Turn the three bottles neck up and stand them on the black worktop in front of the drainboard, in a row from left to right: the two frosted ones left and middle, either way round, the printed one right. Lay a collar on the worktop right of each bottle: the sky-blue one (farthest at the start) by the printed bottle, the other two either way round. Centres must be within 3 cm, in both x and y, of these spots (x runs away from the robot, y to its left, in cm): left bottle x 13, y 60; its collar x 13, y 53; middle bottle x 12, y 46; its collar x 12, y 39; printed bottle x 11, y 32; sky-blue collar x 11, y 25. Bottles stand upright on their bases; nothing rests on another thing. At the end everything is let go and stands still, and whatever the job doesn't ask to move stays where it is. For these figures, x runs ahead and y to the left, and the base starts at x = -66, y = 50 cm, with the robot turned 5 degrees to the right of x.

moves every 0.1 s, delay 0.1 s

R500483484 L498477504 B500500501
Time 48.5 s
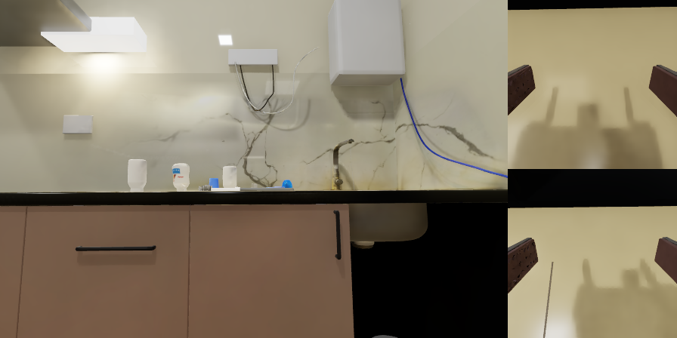C495 R609684386504568573600498497094e608643261 L403696377502566575600500497094e394645253 E500495

R503463469 L492457506498501501500
R504459463 L491449508497503501500
R504460463 L491449507496503501500
R504459463 L491449507496504501500
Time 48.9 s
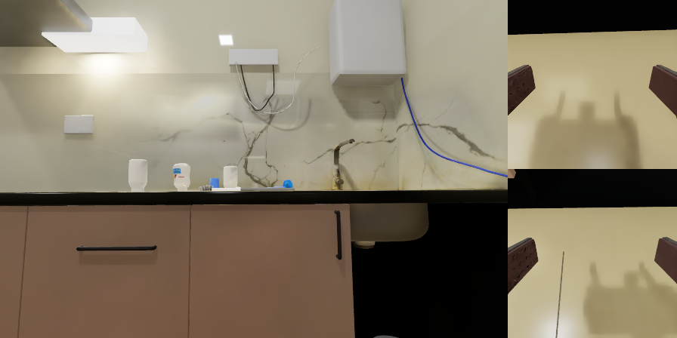C495 R608668371503568573600498497094e609643255 L401675380504568573600500494094e387642261 E500495

R504459463 L492449508495505501500
R502463477 L491448509494506501500
R500467490 L491447509494506501500
R499466495 L491447505494506502500
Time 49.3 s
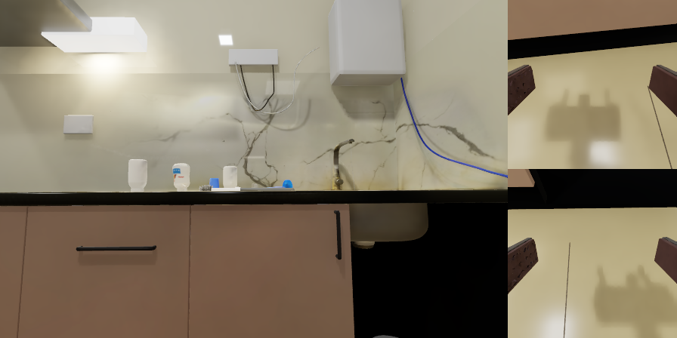C495 R608653361503569572600498497094e612643254 L399652384509574567599501485094e383635280 E500495

R499466496 L493447501494506501500e558485559
R499467496 L497447499494505499500e524471555
R499467496 L494446500495505500500
R500467498499499500500 L492446500495505501500
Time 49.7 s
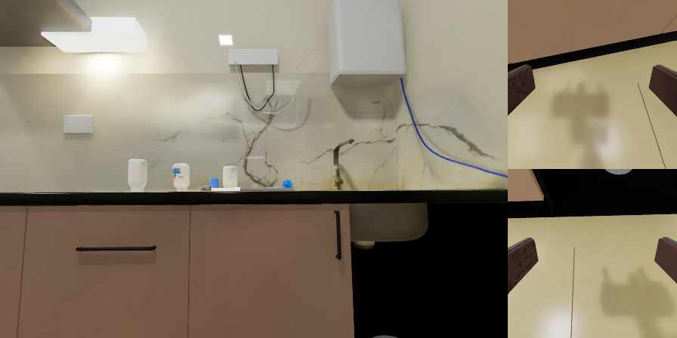C495 R605640359502569572600500497094e620637262 L397629384514579560597501477094e392625299 E500495

R504477496501500497500e552453499 L495469499496503500500
R501478498500500499500e539457499 L494468499497503500500
R503483495501500497500 L495478498497503501500
R501477499500499500500 L494466500498502501500e501464510
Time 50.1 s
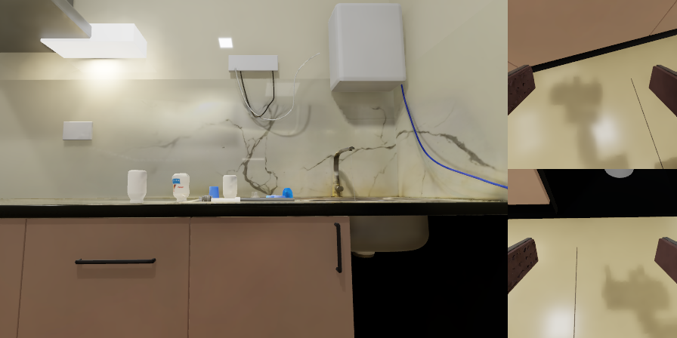C495 R603640355501569573600499500094e634632260 L392624378515581557596501474094e387619299 E500495

R500484496500500500500 L496478498497501500500e505472504
R501490498503501498500 L498490500
R500485497500500499500e490485489 L496478498497502500500
R501483497500500499500e489484490 L496478498498502500500
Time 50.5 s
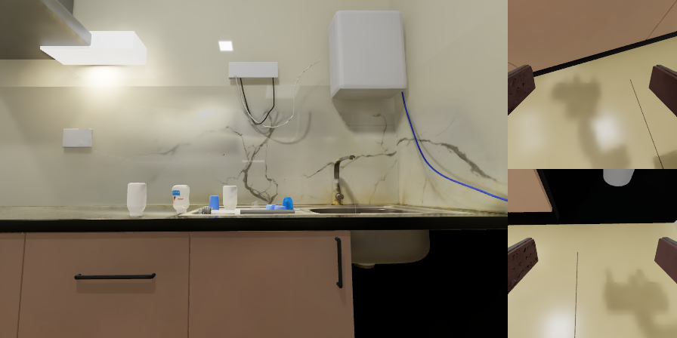C495 R604647354502570572600498500094e635634256 L394627378516583553596500471094e390619301 E500495

R500478498500500500500 L494466500499501500500
R500484496500501499500 L496479497
R501478499500500500500 L495466500e503468508
R501484497500500500500 L496478498e505475504
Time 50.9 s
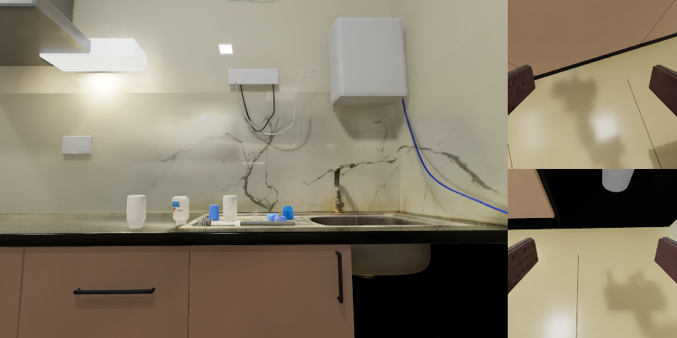C494 R602652351502570571600499499094e629639251 L391627379517584552595500469094e387619304 E500495

R500478499500500500500e485484492 L495467500
R500484497501500499500e484485487 L496478498
R499478498501500501500 L495467500
R500485495500500499500 L496478498
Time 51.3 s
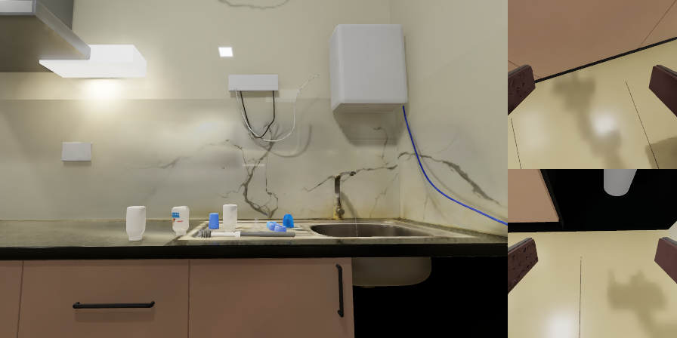C495 R602653350501570572600499499094e627639248 L391623378517584552595500470094e389615305 E500495

R501478499500500499500e489480494 L497467500
R500484497500500499500e488483491 L498478498
R500478499500500500500 L499467499e505469509
R500484496500500499500 L498478498e507476504
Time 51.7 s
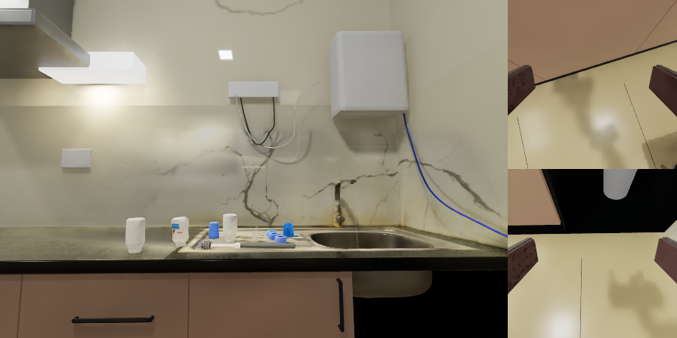C495 R600655353501570572600498500094e623640248 L388620379516584552596500471094e388613308 E500495

R501478499501500500500e489480493 L499467500
R500484497500500500500e487483489 L499478498
R500479498 L498467500
R500483497 L498478498
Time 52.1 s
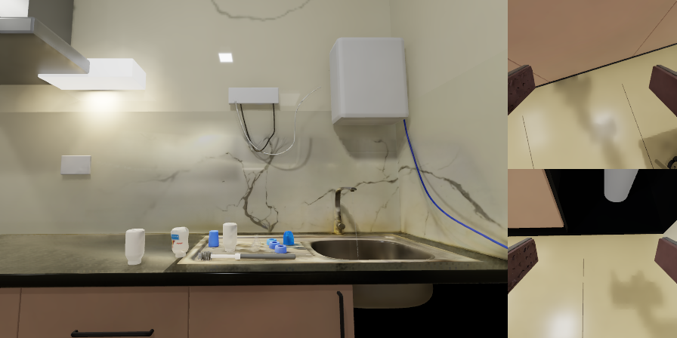C494 R601655352502569572600499498094e620641245 L391617382517584552595500469094e391611313 E500495

R500479498 L499467500
R501483497e487482490 L499478498
R501478498e484480492 L499467499
R500483497 L498478498e506475504
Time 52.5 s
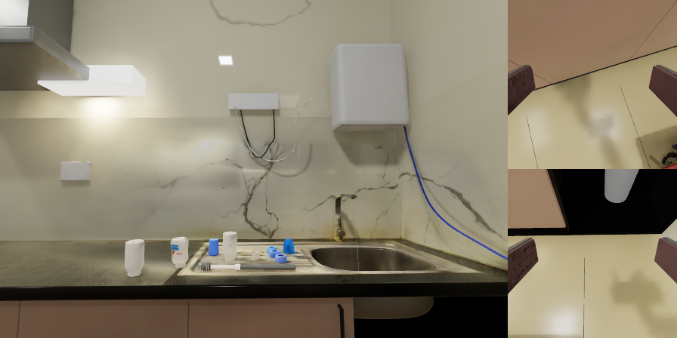C495 R598657346502570572600499498094e613642238 L389613379517584552595500469094e389608312 E500495

R500479498 L498467500e506467508
R500484497 L499478499
R500479498e486480492 L499467500
R501483497e485481490 L499478498
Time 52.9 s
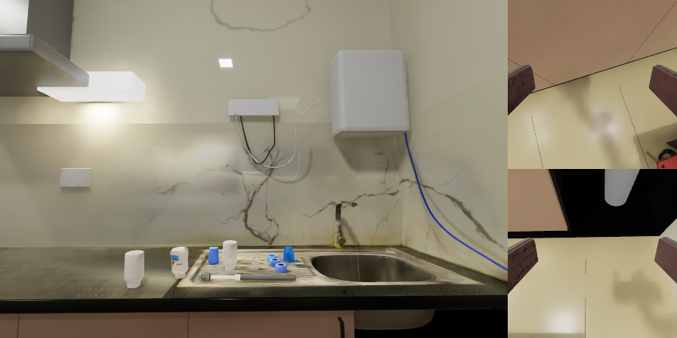C495 R597660345503569572600498498094e609643235 L388612380517584552595500469094e389607315 E500495

R500479497 L499467500
R501483496 L498478498
R500479498e485480493 L498467499
R501484497e483482492 L499478498
